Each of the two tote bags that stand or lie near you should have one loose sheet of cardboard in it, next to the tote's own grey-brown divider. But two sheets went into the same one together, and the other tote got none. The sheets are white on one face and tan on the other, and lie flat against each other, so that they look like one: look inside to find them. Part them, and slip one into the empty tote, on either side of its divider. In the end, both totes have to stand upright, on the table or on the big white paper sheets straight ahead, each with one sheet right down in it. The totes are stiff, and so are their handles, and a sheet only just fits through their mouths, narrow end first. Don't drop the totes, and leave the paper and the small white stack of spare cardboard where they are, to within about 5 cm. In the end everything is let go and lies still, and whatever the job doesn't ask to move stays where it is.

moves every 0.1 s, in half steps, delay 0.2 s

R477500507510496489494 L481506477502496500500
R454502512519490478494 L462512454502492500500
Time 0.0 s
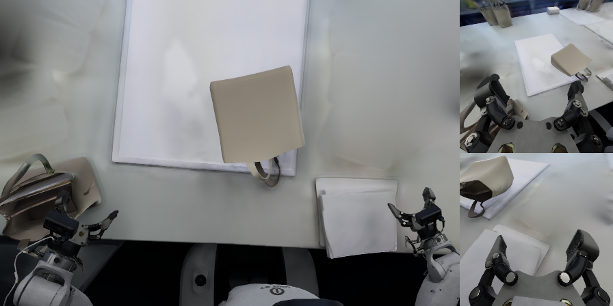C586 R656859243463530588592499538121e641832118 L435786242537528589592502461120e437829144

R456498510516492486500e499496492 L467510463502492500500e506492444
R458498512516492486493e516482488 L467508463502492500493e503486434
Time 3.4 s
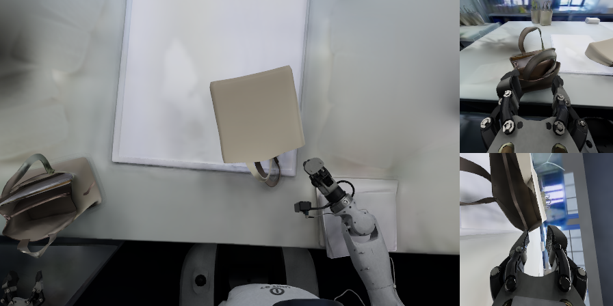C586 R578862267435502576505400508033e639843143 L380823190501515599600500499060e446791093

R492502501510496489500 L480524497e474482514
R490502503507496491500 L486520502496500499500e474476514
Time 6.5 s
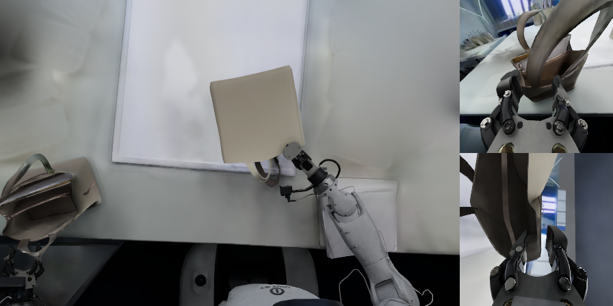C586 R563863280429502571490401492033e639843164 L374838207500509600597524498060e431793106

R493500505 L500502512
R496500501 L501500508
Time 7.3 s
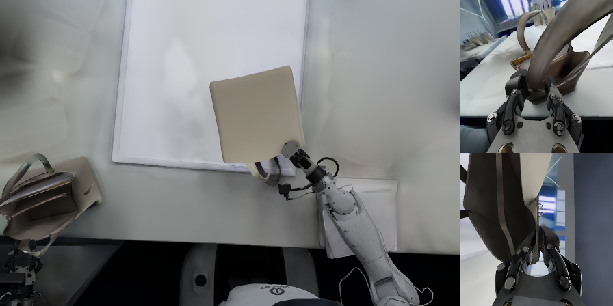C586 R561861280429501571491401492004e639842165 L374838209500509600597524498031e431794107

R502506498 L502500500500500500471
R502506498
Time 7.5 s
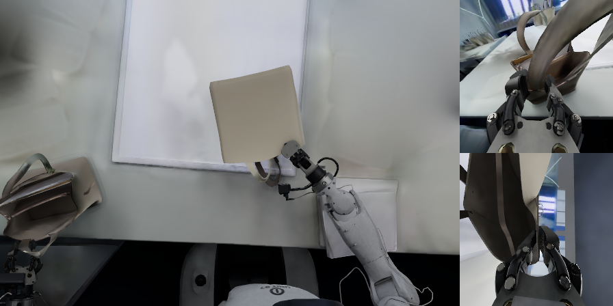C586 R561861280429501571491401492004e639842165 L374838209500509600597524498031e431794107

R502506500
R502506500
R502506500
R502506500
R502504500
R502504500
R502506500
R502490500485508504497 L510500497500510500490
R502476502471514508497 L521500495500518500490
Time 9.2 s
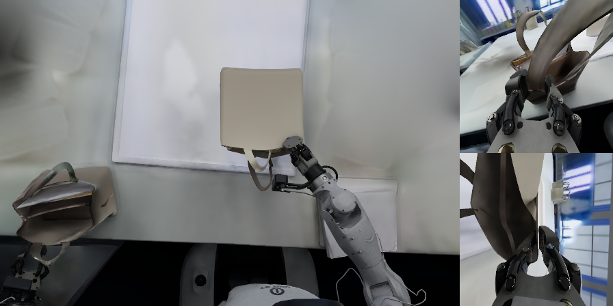C586 R561847284446532578507410542004e631846167 L384838206522509597594524477031e427789111

R481424522472516514498 L523500493500512500490
R479424523471516516498e417488571 L525500495500512500490
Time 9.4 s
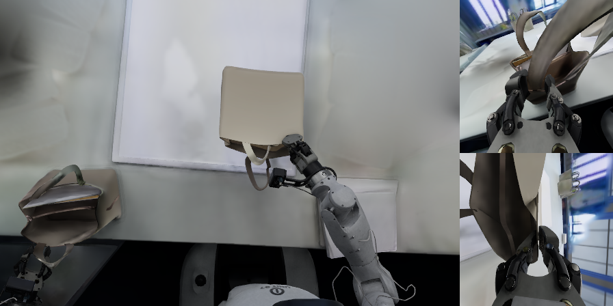C586 R560842286450541577512416553003e621848171 L386838205526509596593525473031e426788111

R478428525471518518498e450472584 L525500497500512500490
R482436526472516512498 L527500498500512500490
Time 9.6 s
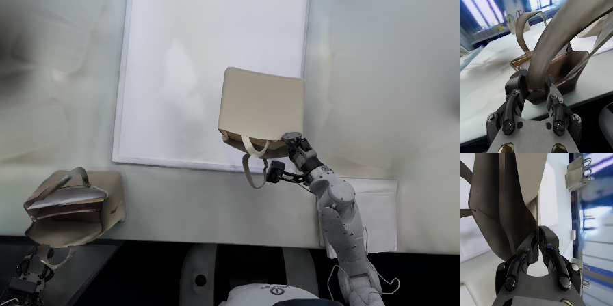C586 R558837287452548574520424562003e613847178 L388838204530509595592525469031e426788111

R480444526472516512498 L528500500500512500490
R478448525469514516498e449454574 L528500502500512500490
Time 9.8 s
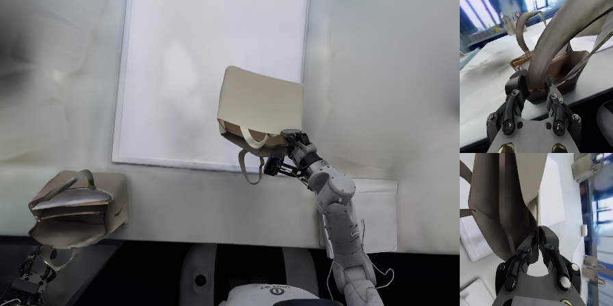C586 R558833290456555571527433569003e606844185 L391838204533509594590525465031e426787112

R479460523469514516498e480452572 L528500502500510500490
R485466522470514514498 L528500502500508500490
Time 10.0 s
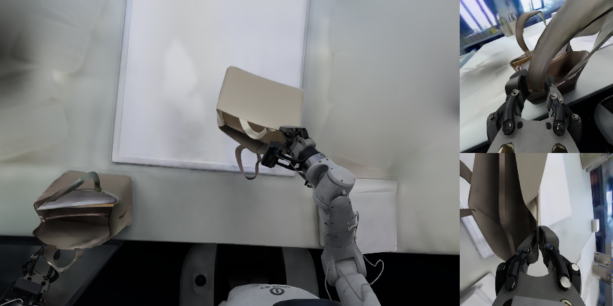C586 R555830291457562566534444575003e601840191 L394838204537509592589525462031e425787112

R483478518469512518498 L528500502
R491482519471510516498 L526500500
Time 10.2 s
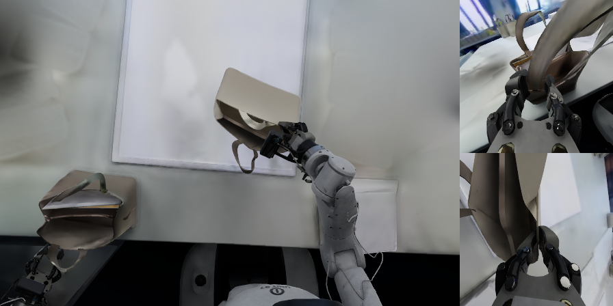C586 R554828293457567560542456579003e603835198 L396838204540509591588525459031e426786112

R496494518472512514498 L516500500e512510486
R494498515471512516498e537450539 L504500501e509512491
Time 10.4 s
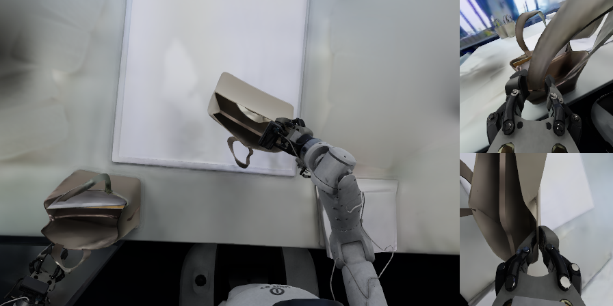C586 R553828294455571554547468582003e608830204 L399838204540509591588525459031e426786111

R492504511471512516498e524458530
R496504512476512515498
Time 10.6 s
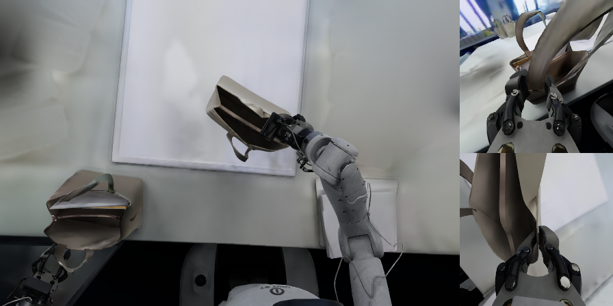C586 R552829295452574547552481583003e612826208 L400838204540509591588525459031e427787110

R495502507482508512498
R493500505487506508498e516476514
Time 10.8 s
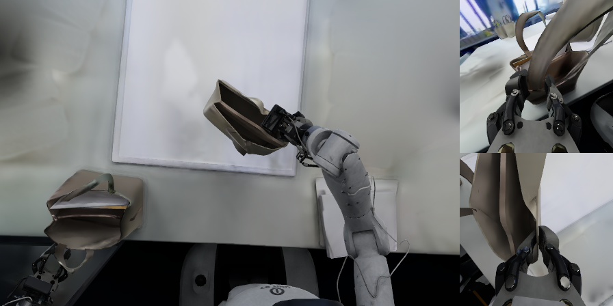C586 R552831296451576543557491582003e613823210 L400838204541509591588525458031e427788109

R493498505489506509498e524474515
R499498506491506505498
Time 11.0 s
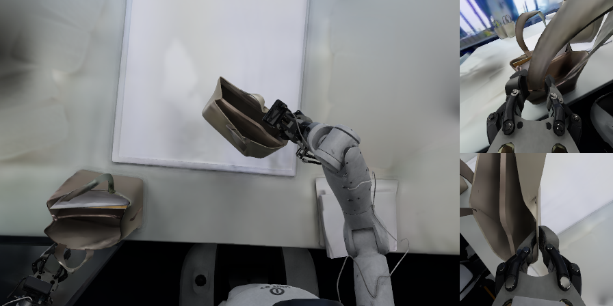C586 R551832296450577539559498581003e614821211 L400838204541509591588525458031e427788109

R497500504491506505498
R494498501489504507498e517478510
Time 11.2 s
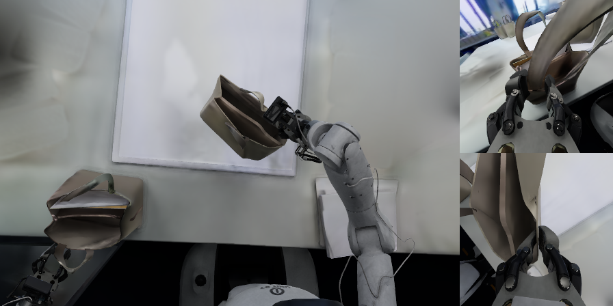C586 R552833297450578537561501579003e615820212 L400838204541509591588525458031e427788109

R492496501491504507498e525474512
R501492506
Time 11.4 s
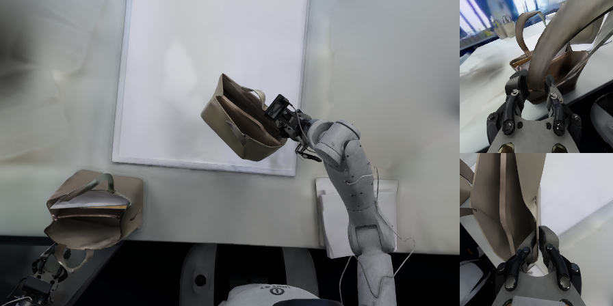C586 R551835296448579534562507578003e616818213 L400838204541509591588525458031e427788109

R499492504
R496488501
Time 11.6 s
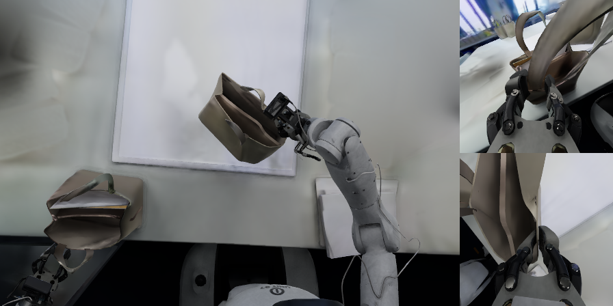C586 R551835297449579534563508577003e618817214 L400838204541509591588525459031e427788109

R494488501
R494488501
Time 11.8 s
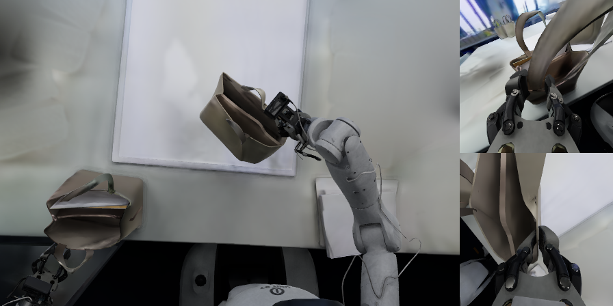C586 R551835297449579534563508577003e618816214 L400838204541509591588525459031e427788109

R496488501
R496490501
R498494502
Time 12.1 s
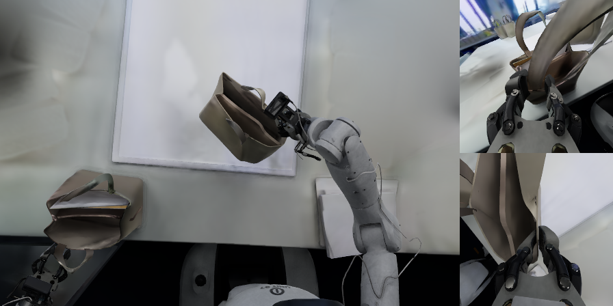C586 R551835297449579534563508577003e618816214 L400838204540509591588525459031e427788109

R498496502
hold
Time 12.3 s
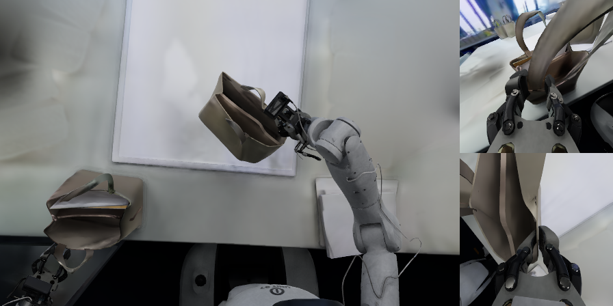C586 R551834297448579534563508577003e618816214 L400838204540509591588525459031e427788109

hold
hold
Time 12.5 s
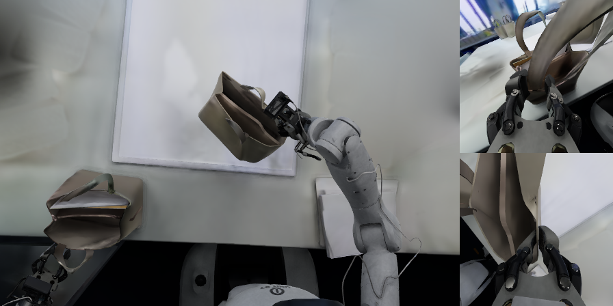C586 R551834297448578534563508577003e618816214 L400838204540509591588525459031e428788109

hold
R498512502497500495498 L518500501
R495522503495498493498 L534500501
R495528503493498489498 L552500501
R497528504493498489498e508468515 L558500502
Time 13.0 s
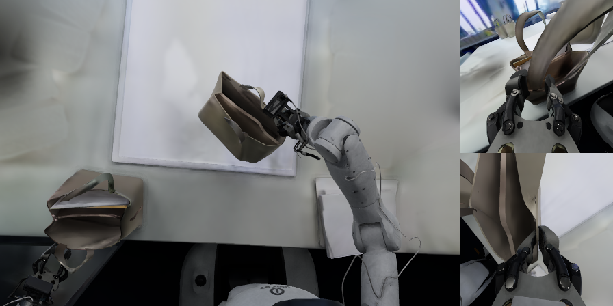C586 R550836298450580533563508577003e617815215 L402838204540509591588525459031e429787107

R500518502497498494518e522468513 L566500503500500498490
R510514501499500494518 L570498504
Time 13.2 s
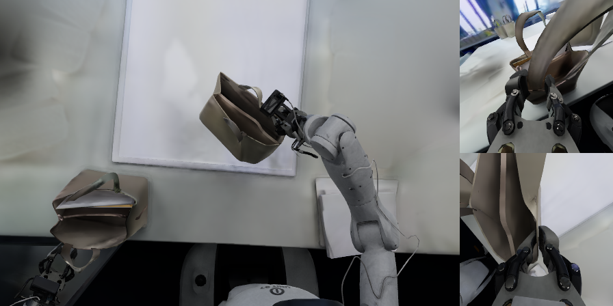C586 R548837298451582530562508578003e617813216 L407838204540509591588525459031e431787105

R519482495499502496514 L574498504e544516462
R524452487 L574498506e548522462
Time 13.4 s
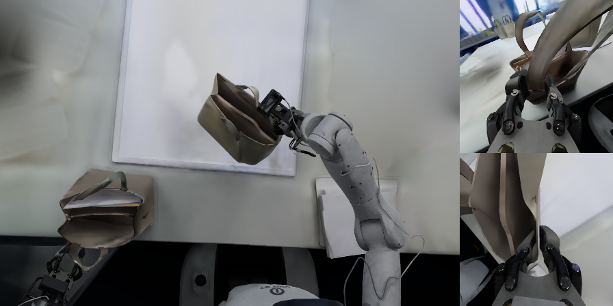C586 R549838298452582531562507578017e619811217 L413838205539509592588525460031e435787101

R521458493e535464507 L552498505
R514458486501498496500e537458507 L552498505500500498490
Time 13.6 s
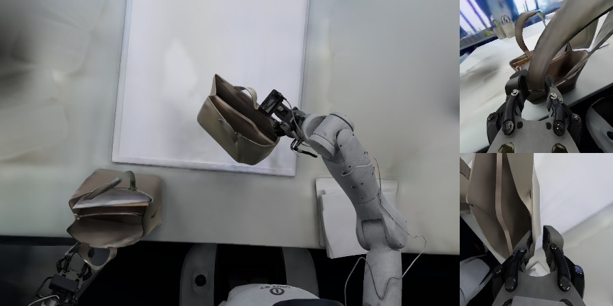C586 R551833297452583530562508578020e621809217 L419838205538509592588525460031e438789098

R519454476501496492500 L560498506
R511454481503496496500 L556498504
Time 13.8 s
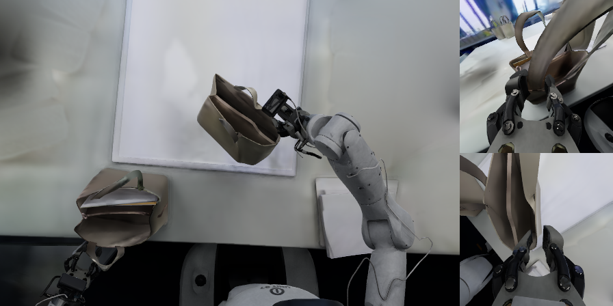C586 R552829296452583530562508578020e623805218 L423838206538509592589525461030e441790096

R492474471503492494500 L550498503e535520483
R472484452501488490500e516470504 L550498505e541524480
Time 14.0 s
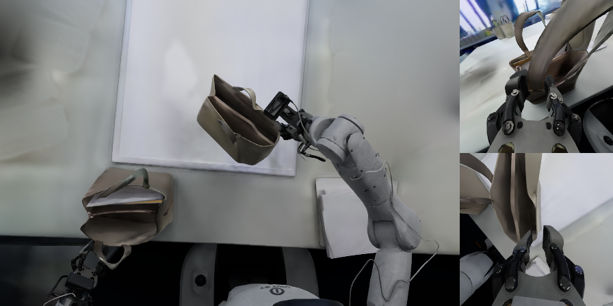C586 R552823294452583530561507579020e625803218 L429838206538509592589525461031e444790094

R460482442501484490500e515462506 L556498506502500500490
R484490469503490490500 L538498503
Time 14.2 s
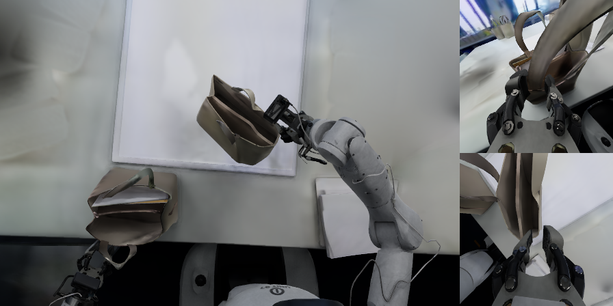C586 R549821289452583528558506582020e626800219 L432838207538510592589524461030e447792092

R480500467503490492500 L534498503
R468506453501488490500 L540498504
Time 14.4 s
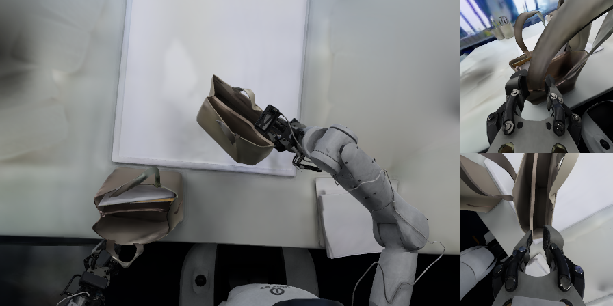C586 R546818285453584527554503584020e627798219 L436838207537509592589525462030e450793091

R455506443504484488500e499468508 L550498503e534514487
R473506464503490492500e509460505 L534498501e530518490
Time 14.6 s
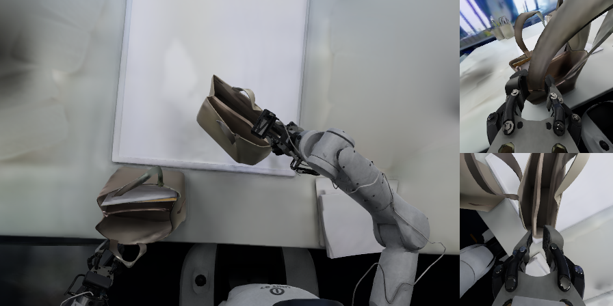C586 R543818280454585526551501586020e627796220 L439838207537509593589525462030e452793090

R480510469503492490500 L528498502
R470516457504490488500 L532498502
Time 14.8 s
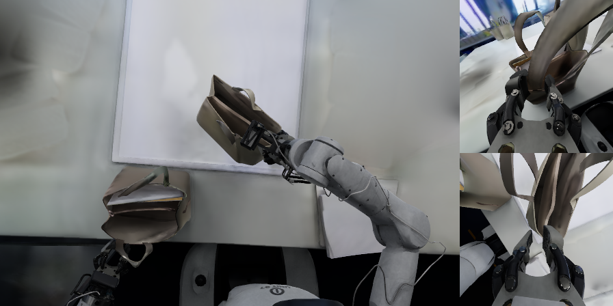C586 R538818276454585525547499589020e627794220 L442838207537509592589525462030e454794089

R453518443504486488500 L540498504
R473514464501490492500e495468505 L528498502
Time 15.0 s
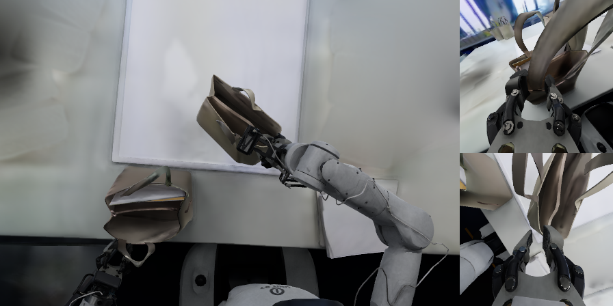C586 R535819272456586525544496590020e626792221 L445838208537509592589525462030e456795089

R474518468503492492500e497460506 L526498500500500498490e525510493
R472522466506492489500 L528498500e529512492
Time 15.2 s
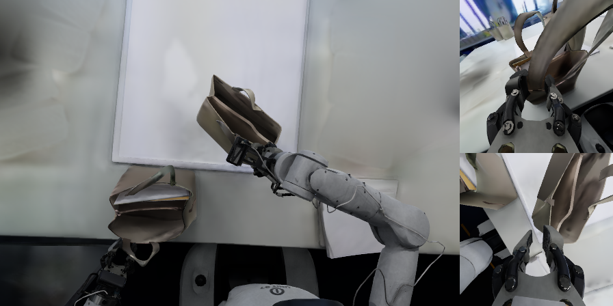C586 R530820267456587523539496592020e624790222 L447838208537509592589525462030e457795088

R457528448504488488500 L532498502
R472520466503492492500 L524498501
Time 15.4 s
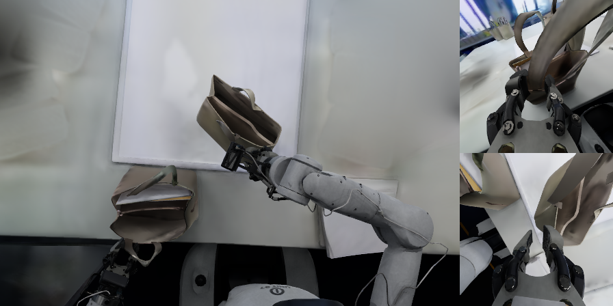C586 R527821264459588524537493592020e623787222 L449838208536509593589525463030e459796088

R474520466503492492500e487466504 L514498500
R465524461505490493500e481458507 L508498499
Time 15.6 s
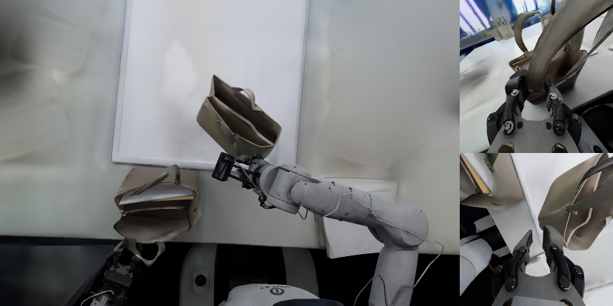C586 R523823259460589523534491594020e621786223 L451838208536509593589525462030e461796087

R458526452508488489500 L506498501
R474520468503492492500 L506498501
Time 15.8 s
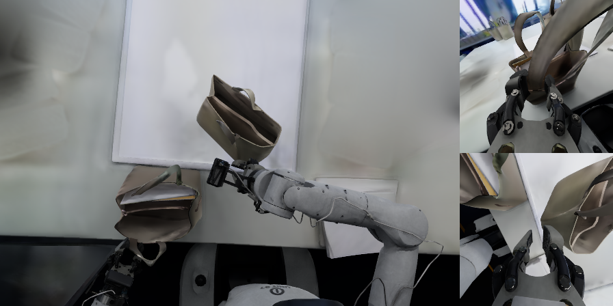C586 R519825256460589524531489594020e619783224 L451838208536509593589525462030e461796087

R470516468503492494500 L506498501e510508499
R461516462505490497500e469472504 L504498501e510508499
